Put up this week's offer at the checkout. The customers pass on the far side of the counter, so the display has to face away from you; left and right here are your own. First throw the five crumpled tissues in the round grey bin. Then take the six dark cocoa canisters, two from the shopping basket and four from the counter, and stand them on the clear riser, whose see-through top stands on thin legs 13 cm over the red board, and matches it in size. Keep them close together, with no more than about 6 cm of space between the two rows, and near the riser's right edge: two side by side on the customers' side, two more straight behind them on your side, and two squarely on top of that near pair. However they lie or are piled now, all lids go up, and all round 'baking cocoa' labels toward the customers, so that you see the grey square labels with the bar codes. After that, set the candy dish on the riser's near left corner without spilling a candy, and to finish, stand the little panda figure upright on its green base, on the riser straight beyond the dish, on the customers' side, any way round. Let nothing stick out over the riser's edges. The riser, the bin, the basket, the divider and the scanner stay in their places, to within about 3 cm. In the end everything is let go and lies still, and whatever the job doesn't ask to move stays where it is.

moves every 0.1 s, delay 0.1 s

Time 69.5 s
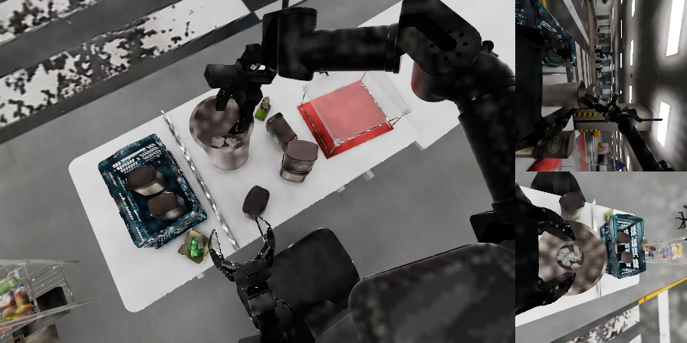C573 R473685343453585477456500590076e572595321 L482667274467495594594505534097e518645134

R500492501
R500483501
R502472495500497498500 Le478502495
R504467489501494495500 Le472502495
R502473491502495496500 L502499502
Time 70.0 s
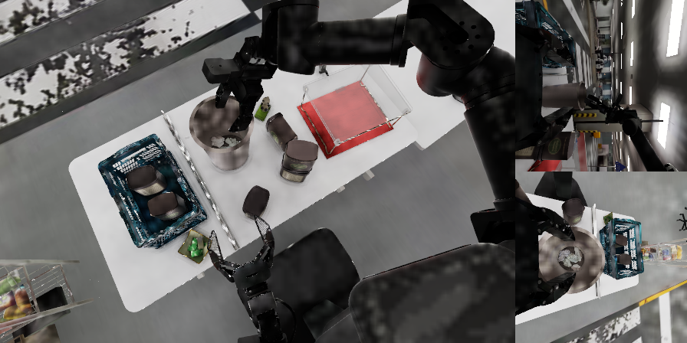C573 R474678342456586476454501589076e572590321 L482667273466495594594505534097e515645133

R505483484503492493500 L497499501500502500500
R512490475503488488500 L492500501499503501500
R511493469505486487500 L486501501499505502500e473500497
R512497469506486488500 L484501501499506501500e469500497
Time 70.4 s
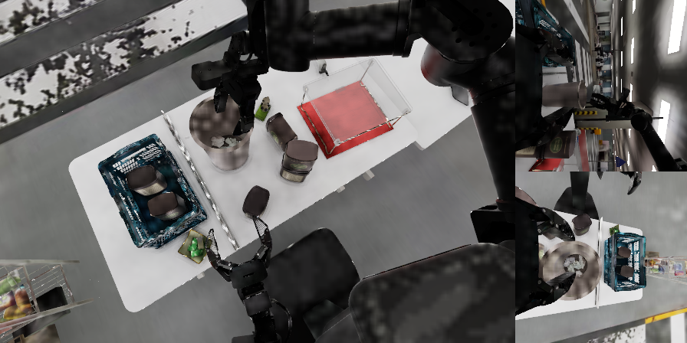C573 R477671333471592474443505582076e569582318 L480668274470496595595505531097e508645132

R514503468506486489500 L481501501499507502500
R514507468506487490500 L479501501498507503500
R510506478504491494500e496498497 L483501500499505503500
R510509479504491496521e499501500 L483502500498503502500
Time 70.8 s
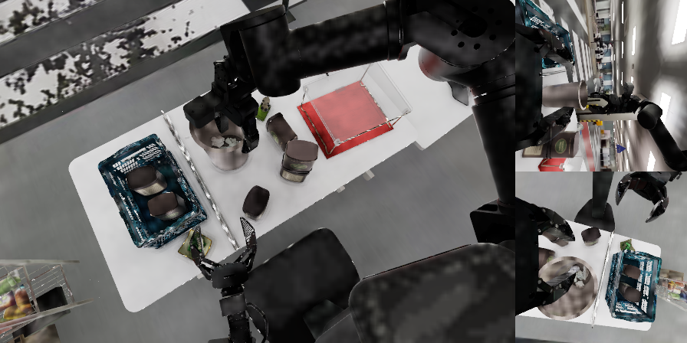C573 R483673321489597479430508571076e564576315 L473668274479497598597508521097e496644131

R512514473504490496521 L481503501497504501500
R512515471504490495516 L480501501498504502500
R512516475504491497507 L480501501498503502500
R512520476505491498500 L479503500497502501500
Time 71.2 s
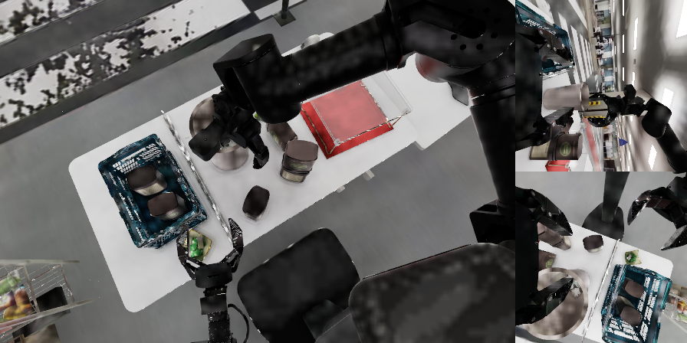C573 R488679311498599484421508560097e563576314 L465669274485500599598510515097e489643131

R513522473505490498500e497510501 L479503500497502501500
R512524473505491499500e497514502 L479504500496502501500
R511526472504493500500 L479504499495501501500
R511527474504493499500 L479503499494500501500
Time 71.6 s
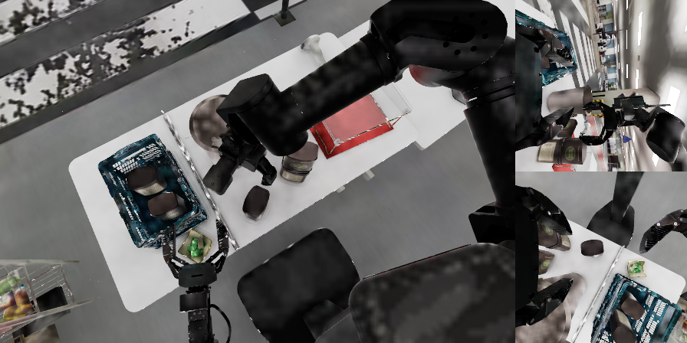C573 R492687302500600492415504552097e561579314 L458671274487505599599511512097e484642131

R507517482502495499500 L488500500497500501500
R507520486502496500500e497519502 L490499500498500501500
R505525488504497501500e497524502 L489501500497500500500
R508527481501497500500 L487501500497501500500
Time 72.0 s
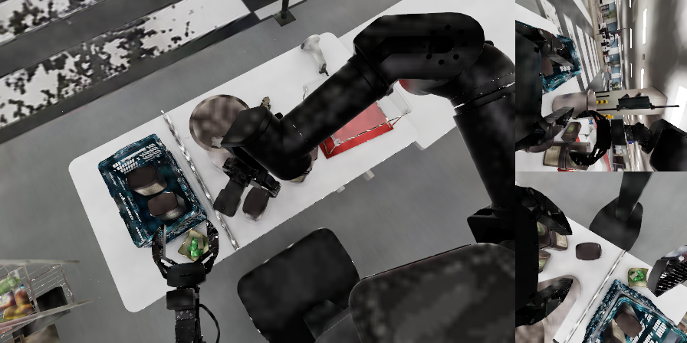C573 R495698295500600498411501546097e559584314 L451672274487511599599512512097e479640131

R504520485501497500500 L490500500497501500500
R503512493 L493501500
R502511496e501516502 L495500500
R501512499e503519502 L494501500498500500500
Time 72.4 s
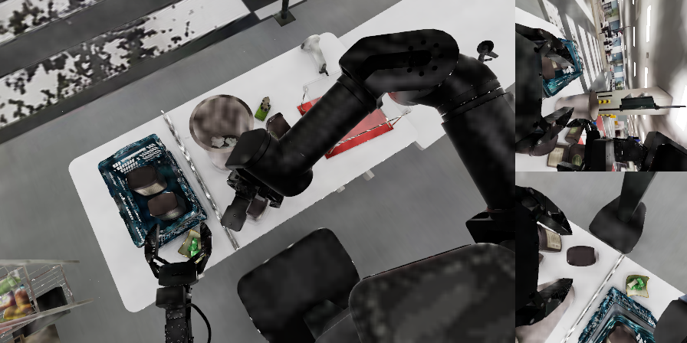C573 R496703292500600500410500543097e557590314 L449672274488514598599512510097e477639131

R502513495499500500500 L492501500
R500510497 L494499500499501501500
R500508500 L495500500
R500508499 L495500500499500500500
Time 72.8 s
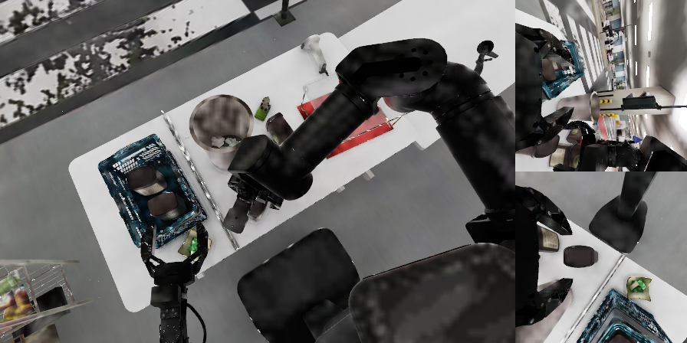C573 R496707291500600499410500543097e558595314 L446672274489516598599512510097e475638131

R500508499e503516501 L495501500498500500500
R500508499501499500500e504517501 L496500500
R501506497 L497499500
R500503497
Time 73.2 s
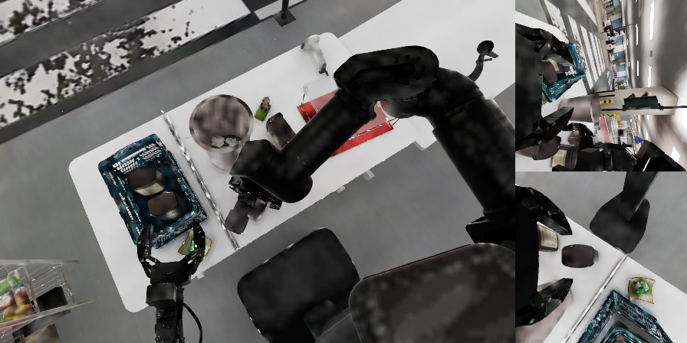C573 R496710291500600500410500543097e558600314 L445673274489517598599513509097e474638131

hold
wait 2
R499513498500501500500
R499526497499502500500
R502535498
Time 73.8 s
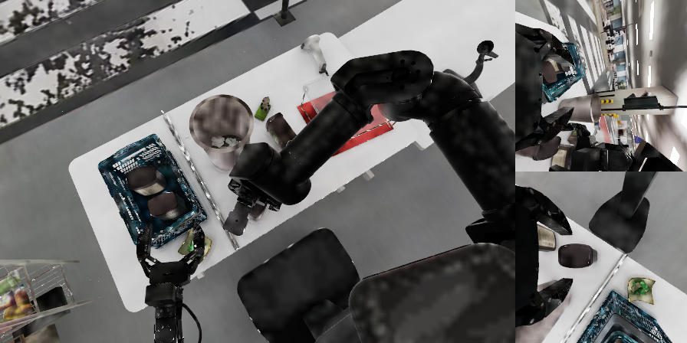C573 R496715290500600500410500543097e558603314 L444673274489517598599513509097e474638131

R502534500
R502522500e502523496
R501514500e504519498
R501513499
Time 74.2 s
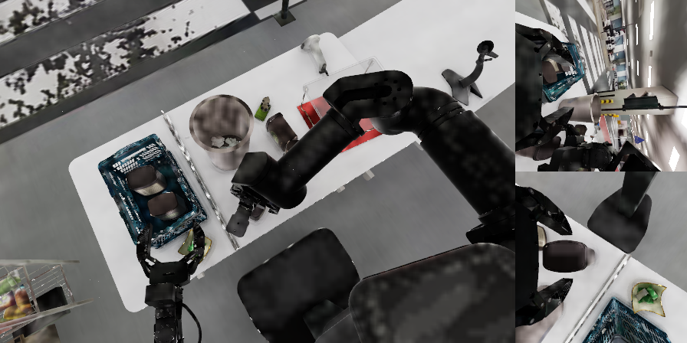C573 R496725290500600500410500544097e558611312 L444673274489517598599513509097e474638131

R501508499500501500460
R500503500500501500460
R500500500500500500460
R500500500500500500474
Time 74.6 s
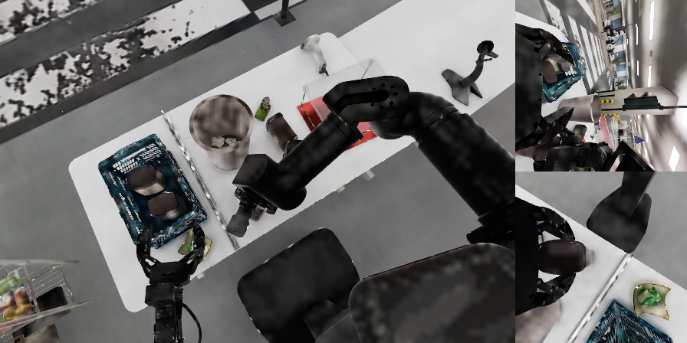C573 R496727290500600500410500544065e558614312 L444673274489517598599513509097e474638131

R500500500500500500486
R500500500500500500486
R499500499500500500486
R499493499
R500487500
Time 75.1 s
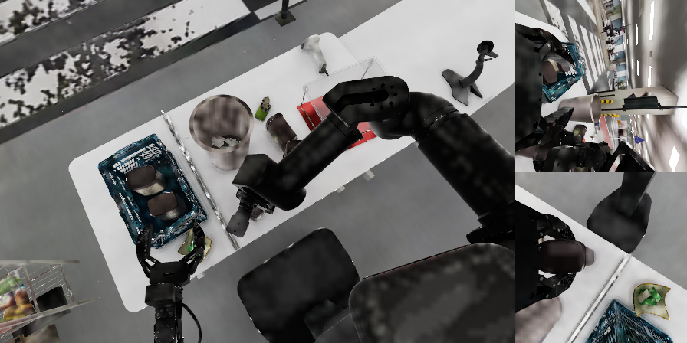C573 R496727290500600500410500544065e558613312 L444673274489517598599513509097e474638131

R499477501
R498472502e507491507
R497482501e506497504
R498494499
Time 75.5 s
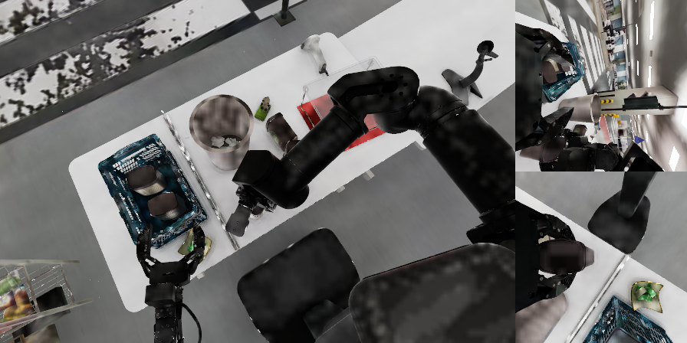C573 R496718291500600500410500544065e560610313 L444673274489517598599513509097e474638131

hold
hold
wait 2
R499485506500499500490 L507501506498504501500
R499472512500498500490 L514501513497509502500
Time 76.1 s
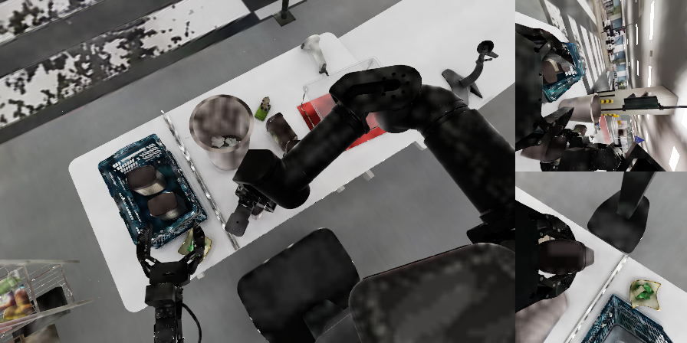C573 R497717290501600499410501544065e561608314 L445673275490519598599513507097e473638132

R497472513 L514499512498508502500
R498472513501498501490 L513500512498507502500
R501469514 L517502514497509502500
R499465519501498501490 L518500516497510503500
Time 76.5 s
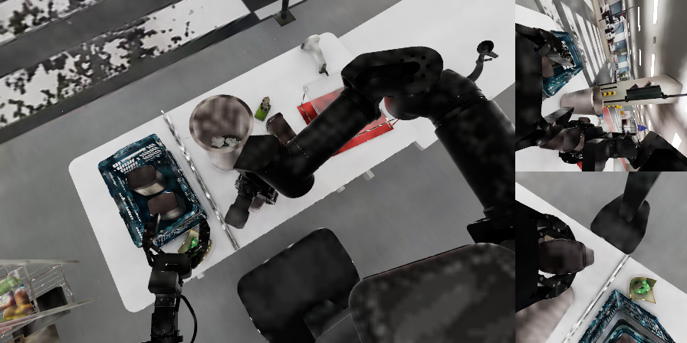C573 R497707295501600500409501542065e563602317 L450673279500522598599516496097e467637135

R499476513 L512500511498507502500
R500478515502499501490e511489505 L512500511498507502500
R503474519e514487506 L516502513497509502500
R502469523 L518500515497510502500
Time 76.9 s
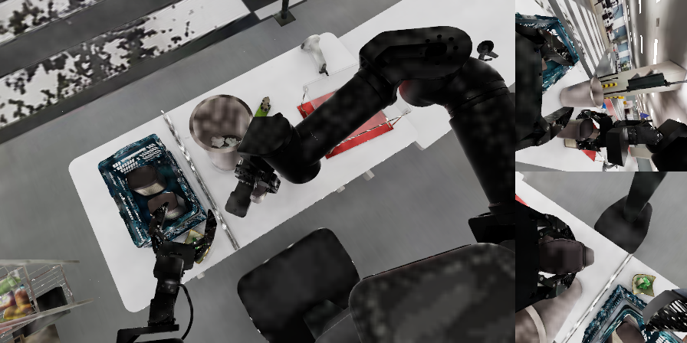C573 R498695302500600501408500540065e568594319 L457674285513527596596519482097e460637140

R500478517 L512500511498506501500
R502482520502500501490 L511500510498506502500
R506482526 L516501512496509503500
R508479533503502500490 L517500514496510503500
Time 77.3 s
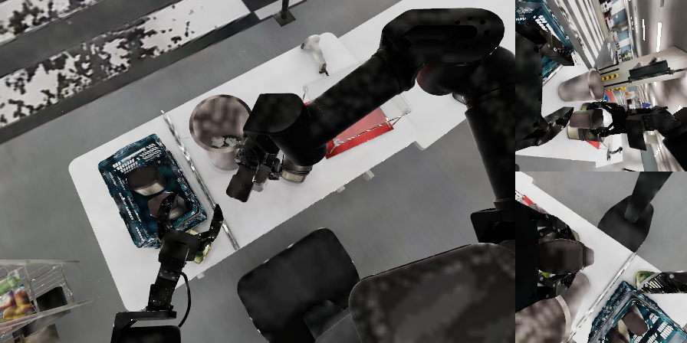C573 R500687310500600502408499540065e573589321 L462674290522532592593521470097e455638146

R505486524502502500490 L512498510498507502500
R506489525502502500490 L512499510498507502500
R510490531502503500490 L515501511497508502500
R511489538503505500490 L516499513497509503500
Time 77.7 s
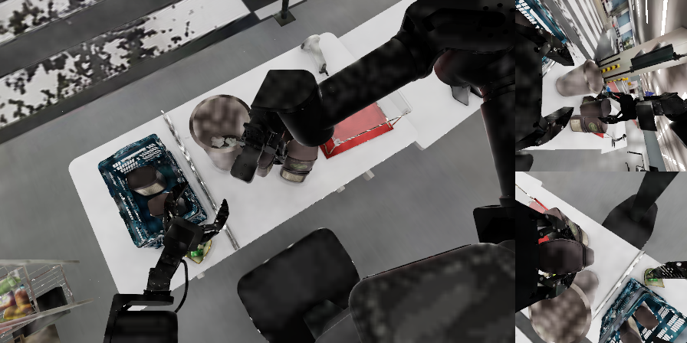C573 R502683319500600504409499542065e578585322 L467674293531536588589522460097e451638151

R508492526502503500490 L512499509498507502500
R509494525502503500490 L512499510498507502500
R512495531502504500490 L515501511496508503500
R514494538503505500490 L517498513497509503500
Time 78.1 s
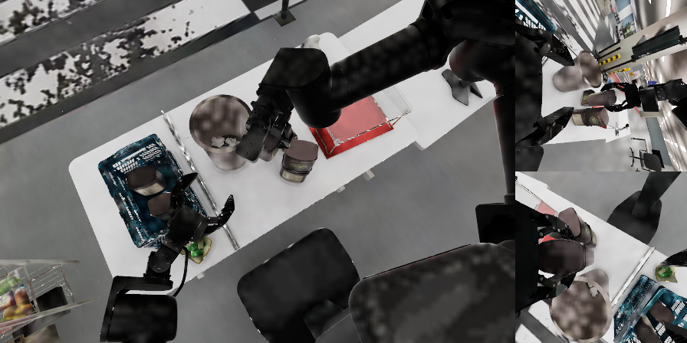C573 R507680332501600507412497547065e584583323 L473675298540542581582523448097e447640159

R510495526502504500490 L512497509498506502500
R510497525502504500490 L512499508498506502500
R513498530502504500490 L516500510497509503500
R517497537502506500490 L518499512496510503500
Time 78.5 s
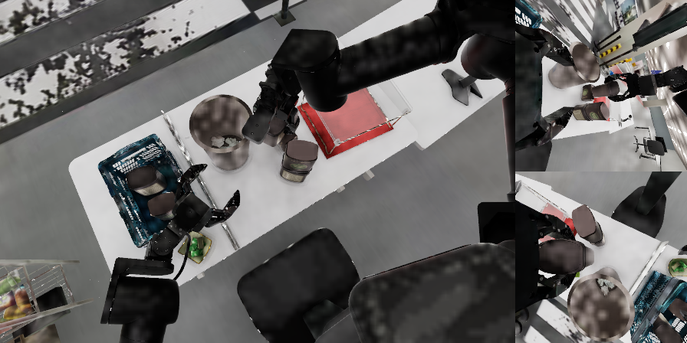C573 R511679341501600509414496551065e588583323 L477674301546546576576524440097e445641166

R512497525501504500490 L512498509498506502500
R513498525502504500490 L512498509498506502500
R517499529502504499490 L516501509496508503500
R521499535502506499490 L518499512497509503500
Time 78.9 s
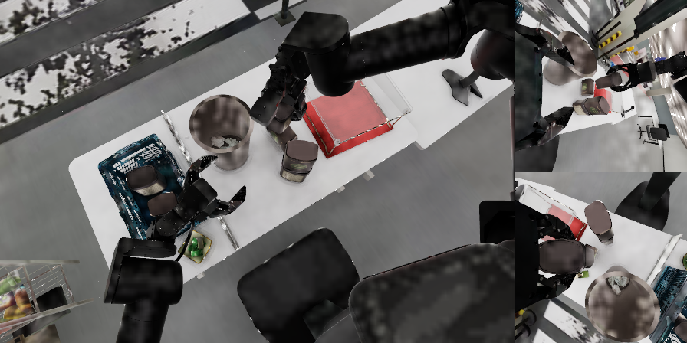C573 R518679353502599510417496556065e592583324 L484674305553552567567523429097e443643177

R514499524501504500490 L513499508498507502500
R515499523501504500490 L513500508497507503500
R520500526500505500490 L516501509496508504500
R526501531501507500490 L520499511496509503500
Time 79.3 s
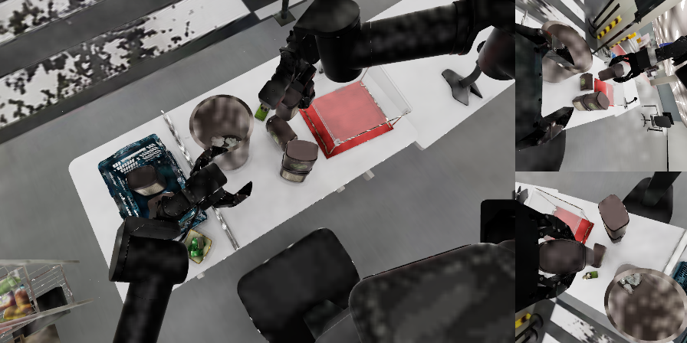C573 R524679361503599511420495560065e595584324 L488674308557557559559522422097e442643185

R518502521501505500490 L513500508498506502500
R519502518500504500490 L512500508498506503500
R524502521499505500490 L516501508496509503500
R532502526500507499490 L519499510496510503500
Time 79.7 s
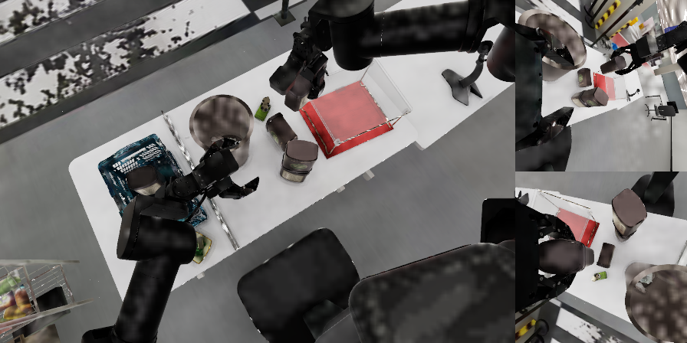C573 R534680371503599510426495567065e600585324 L495674311561563548547520414097e442642197

R521502517500504499490 L511501507497506503500
R522502514499504500490 L511501506497506503500
R528502516498505501490 L514501507497508504500
R535502520498507500490e514499498 L517500509497510504500
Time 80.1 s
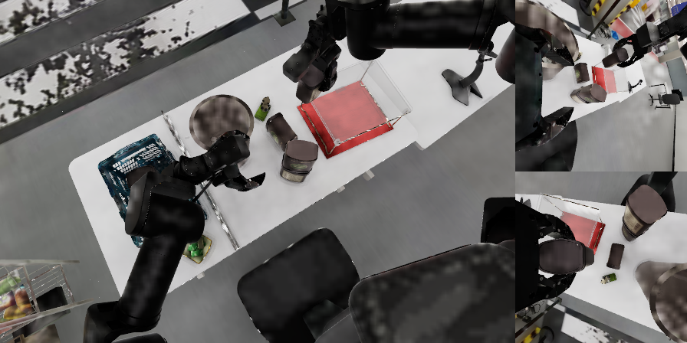C573 R544681378504600509430496571065e604586324 L500674314563568539537518409097e443640207

R524501513499505500490e507498499 L512500506497507503500
R523498513500504500490 L510500506497506504500
R529498514499505501490 L512500506497508504500
R536499516498507501490 L515499507497509504500
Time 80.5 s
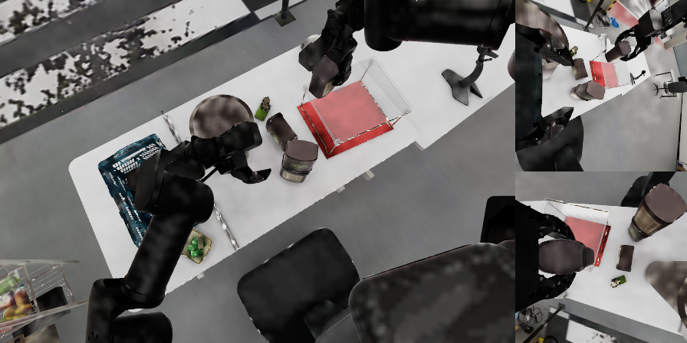C573 R555682383504600506435498576065e609586323 L505674316563572528526515405097e445637216

R525499512499505500490 L509501505497506504500
R523497511499504500490 L509500505497507504500
R529497511499505501490 L511500506497508504500
R537496515499507501490 L513499507497509505500
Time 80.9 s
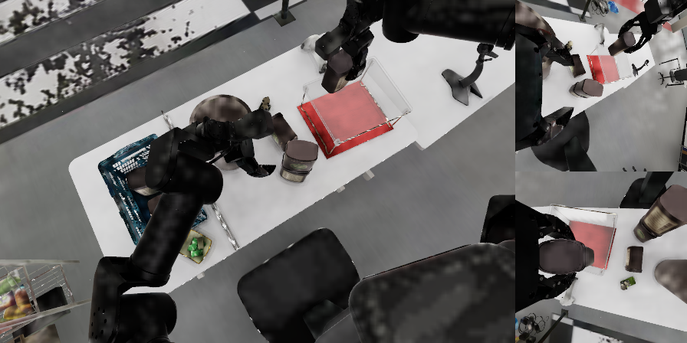C573 R564681386504600504439499579065e613587322 L509673318561576520517512402097e447634224

R525496510499505500490 L508501504498506504500
R523495510499505501490 L508501504498506504500
R528494512499506502490 L510502504496509504500
R537493516500508501490 L513501506497510505500
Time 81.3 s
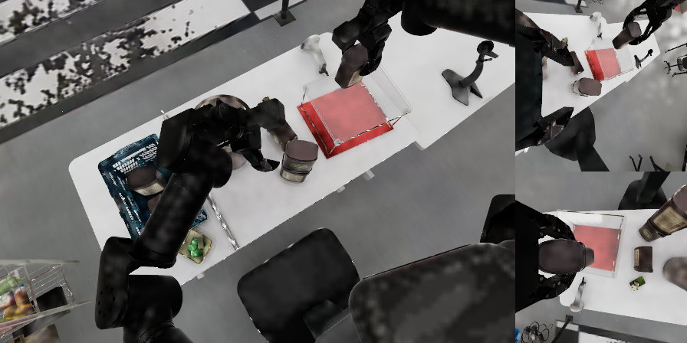C573 R577680391503600502447500585065e618588321 L513673320558581508503507400097e451630233

R524495510500505501490 L507502505498506504500
R523498510500504501490 L509504503498506504500
R527499512499505501490 L511506503497507504500
R531500513499507501490 L512505503497508504500
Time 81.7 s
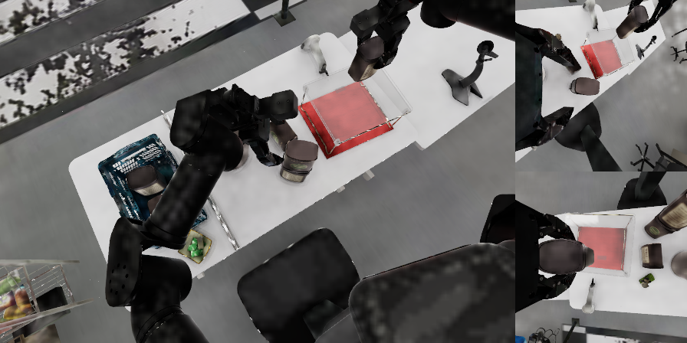C573 R586679395501600501451500587065e621589320 L516674322554584501495504400097e455626240

R524500510500505501490 L508505503498506504500e509485515
R514500506 L505504502499503502500e502486509
R507505503500502500490 L504507501499502502500
R504509502 L506510500
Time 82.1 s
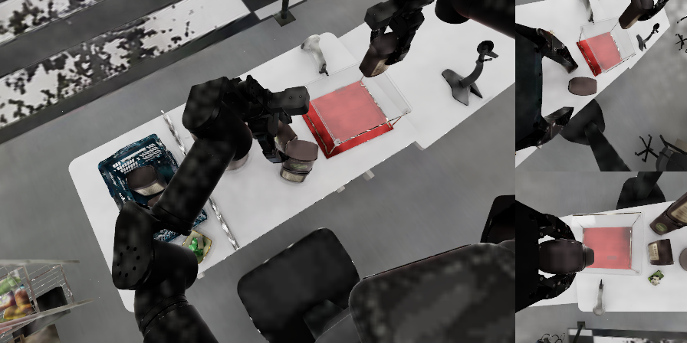C573 R595680398501600500457500590065e622591320 L519676323551586494488501401097e459622245

R504511502 L508509499500502501500
R503509502 L506508499
R502507502 L505507500500502501500
R501506503500501501490 L505507500e502495504
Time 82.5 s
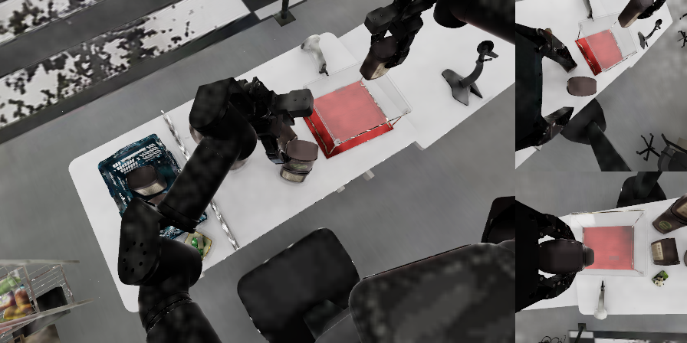C573 R596683398501600500457500590065e621593320 L521678323550586494486500401097e460622246

R502506503 L505507499e502494504
R503506502 L503507499500501501500
R502504501 L503505499
L503502500
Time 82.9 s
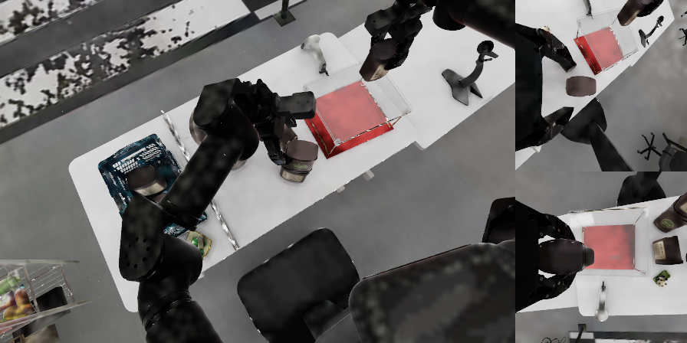C573 R597686399500600500458500591065e620594321 L523681322550587493486500401097e461621247

L502502500
R499499502 L502502499
R499499502 L502501499
L502501499
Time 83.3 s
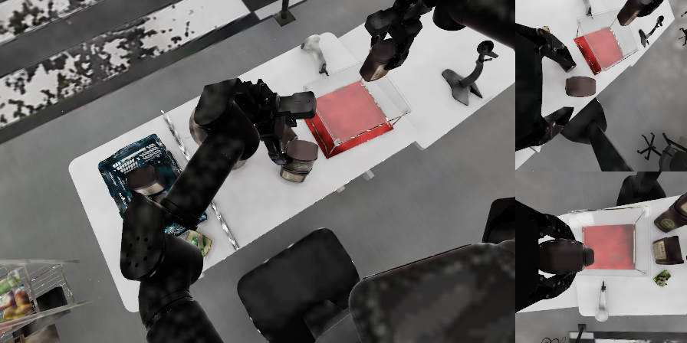C573 R597686399500600500458500591065e620595321 L523681323550586493485500401097e461621247

L502501499
L502501499
L502501499
L502502499
L502502499
L501501500
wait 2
R499506500 L508514498
R499512500500501500490 L515527497500501501500
R500510499 L512521495
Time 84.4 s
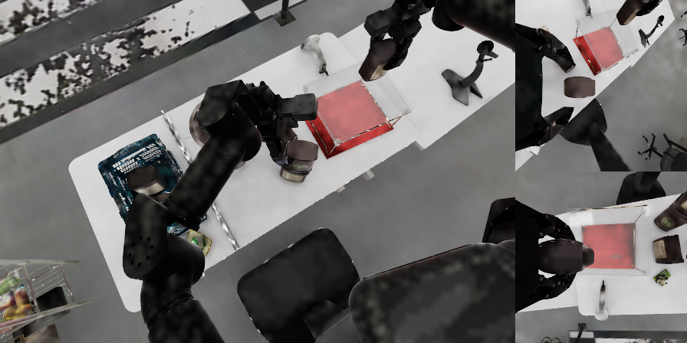C573 R596688399500600501459499591065e619596321 L526686322549587493485500401097e463623247

R503508500 L512520496
R503508502 L514525498
R503507500 L513523496
R502505500 L508516497
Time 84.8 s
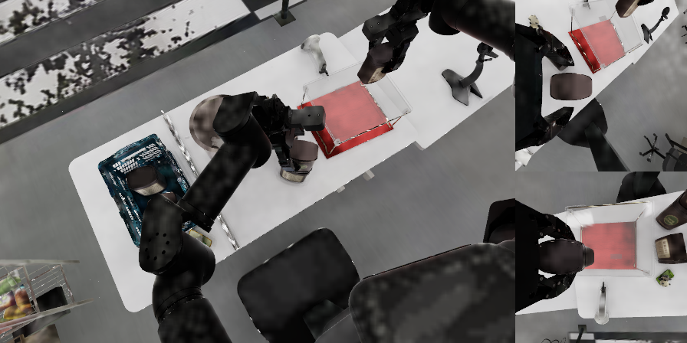C573 R597691400500600500459500591065e617598321 L531694321549587492485500401097e466627248

R502505500 L507513499
R501504500499500500517 L505509498500501500460
R500501500499500500517 L502504499500501500460
R501500500500500500514 L500501500500500500460
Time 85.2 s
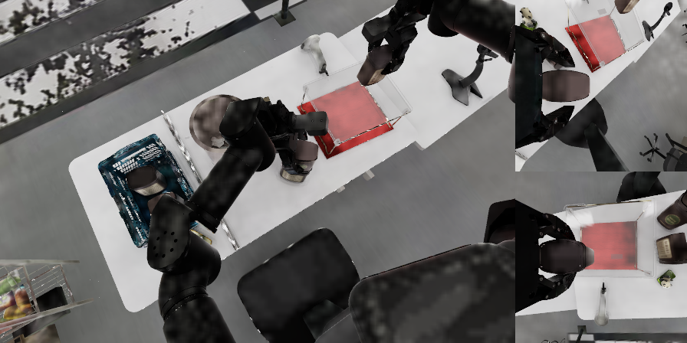C573 R597692400499600500459500591075e616599322 L532697321549587492484500401075e468628248

R502501498500500500506 L501501500500500500474
R502501499 L501501500500500500485
L501500499500500500485
L500500499500500500485
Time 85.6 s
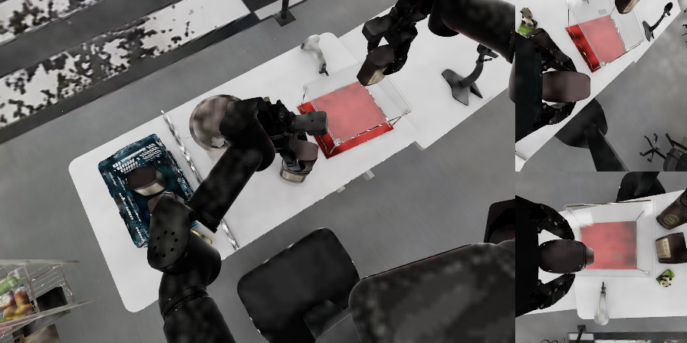C573 R597692400499600500459499591081e617599322 L532697321549587492484500401065e468628248

R501501499 L501500500
R501501499 L500494500
L500488500
L501489501
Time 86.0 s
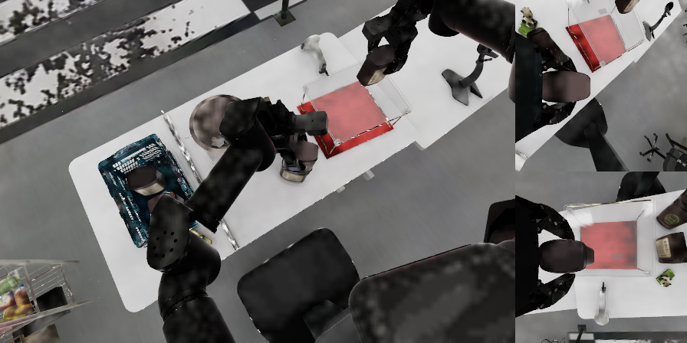C573 R597692400499600500459499591081e617599322 L532696320549587492485499401065e468628248

L502489501
L501489500e495490502
L501488501e495489503
L499491502
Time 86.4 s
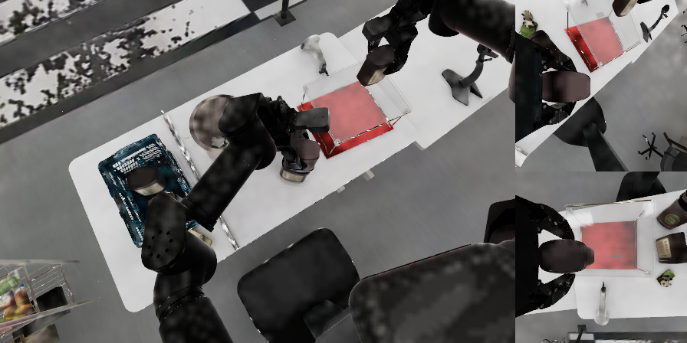C573 R597692400499600500459499591081e617599322 L533693320549587492485499401065e466626248

L500492500
L501491500
L501492501
L501494501
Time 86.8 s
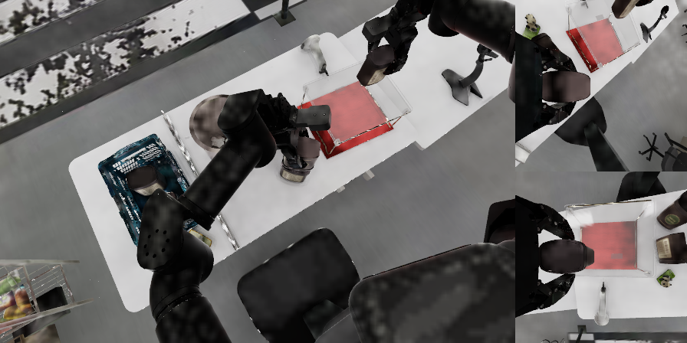C573 R597692400499600500459500591081e617599322 L532690321549587492484499401065e465624249

L501496500
L501497500
L501497501
L501497501
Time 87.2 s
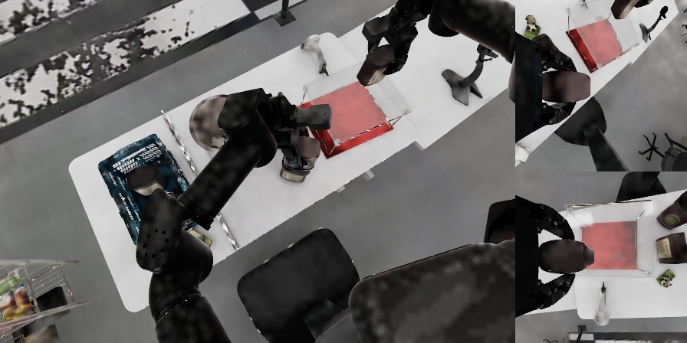C573 R597692400499600500459500591081e617598321 L533689321549587492484500401065e464624248

L501497501
L501498501
L501498501
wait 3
R500494500 L498497501505502500490
R500488500 L496495501511504500490
R499478501 L495495501515506500490
R498473500 L496494500517507499490
R495467498499501502500 L496494499518508499490
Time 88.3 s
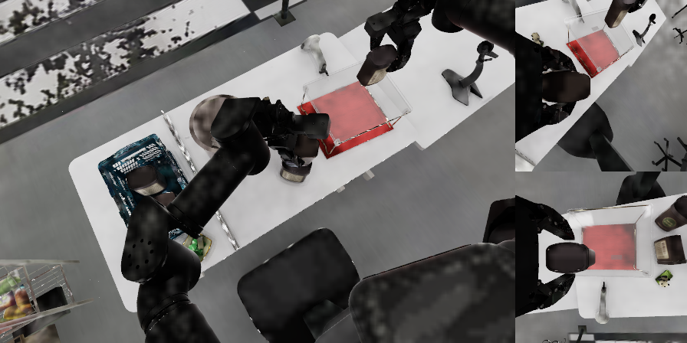C573 R598686399500600500459500591081e619595321 L530687322549587506478520405065e458624243

R492465497498501503500 L495495498517508500490
R485468492495502505500 L497495498517507500490
R478471486493502508500 L497495499517507500490
R485483492496501505500 L499498497510505500490
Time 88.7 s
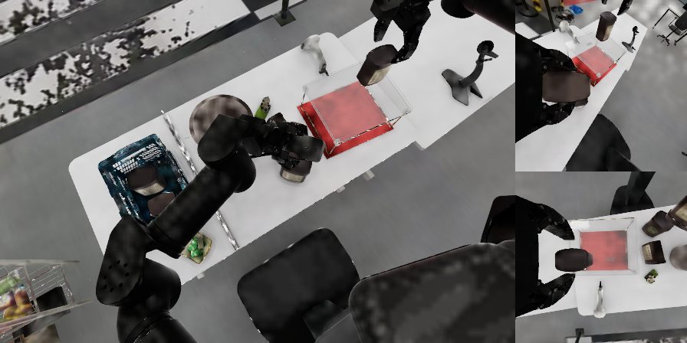C573 R594675395495600493461505592081e621591320 L528684323550584522470541414065e451625236

R484487491496502505500 L498497497510504500490
R478485483492503507500 L497495500515506501490
R472482481491502509500 L495494499517507501490
R472484481491502508500 L497494498517507501490
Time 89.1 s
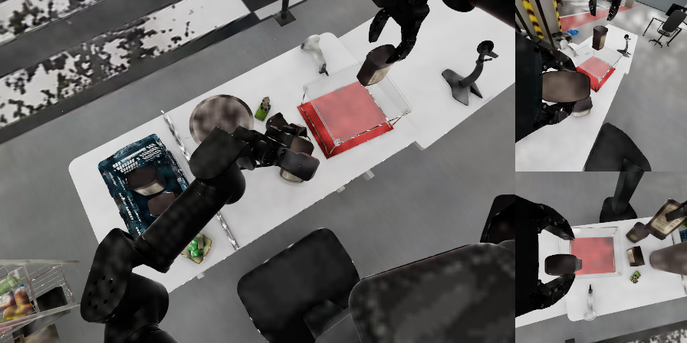C573 R585668388485597482464512592081e621589320 L526682324552577536462559429065e445626229

R471485480491502508500 L496494497517507501490
R470485479492502508500 L497494497517507501490
R482490488495501505500 L498497497509504500490
R483491488495500504500 L499497497509504500490
